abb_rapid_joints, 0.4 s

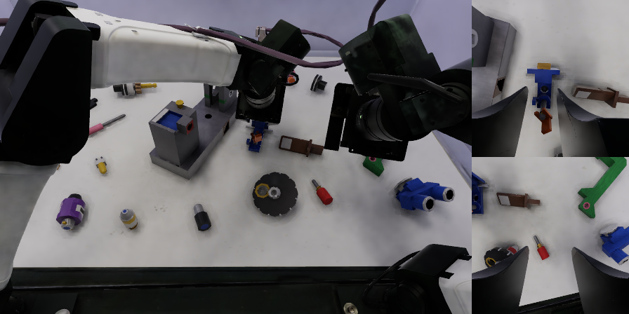R joints 30 56 45 -44 30 34, 235 -249 137, 68 -19 -71, -24 -97 2, 62. L joints -53 131 109 -31 -26 -31, 385 -103 68, 67 -16 -73, -22 -97 1, 41. Camera -85 -25 483, 64 -4 -76, -3 -100 3
T_ROB_R: MoveAbsJ [30.1,55.9,44.7,-43.7,30.0,33.6], vmax, fine, tool0;
T_ROB_R: g_MoveTo 61.5;
T_ROB_L: MoveAbsJ [-52.8,130.9,108.9,-31.5,-25.5,-31.2], vmax, fine, tool0;
T_ROB_L: g_MoveTo 41.5;

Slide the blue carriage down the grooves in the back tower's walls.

T_ROB_R: g_MoveTo 62.0;
T_ROB_L: MoveAbsJ [-51.7,132.6,111.3,-30.0,-23.9,-29.7], vmax, fine, tool0;
T_ROB_L: g_MoveTo 41.8;
